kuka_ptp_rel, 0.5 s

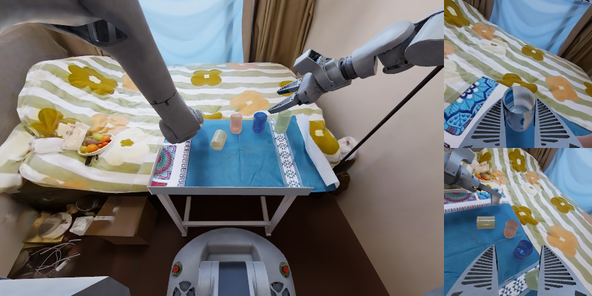R joints 65 -73 -127 -112 60 -24 22, 613 -169 231, 47 50 -73, 86 -45 25, 88. L joints -61 -3 165 -108 144 -54 -11, 681 168 100, 80 7 -60, 32 -89 33, 61. Base. Head 0 51. Camera 47 25 631, 65 1 -76, 1 -100 -1

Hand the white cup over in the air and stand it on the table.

R: PTP_REL {A1 0.17, A2 2.65, A3 1.67, A4 2.06, A5 11.74, A6 -9.06, A7 -5.61}
R: GRIP(88.3)
L: PTP_REL {A1 4.36, A2 -5.62, A3 3.10, A4 2.79, A5 9.17, A6 -5.52, A7 10.65}
L: GRIP(57.9)
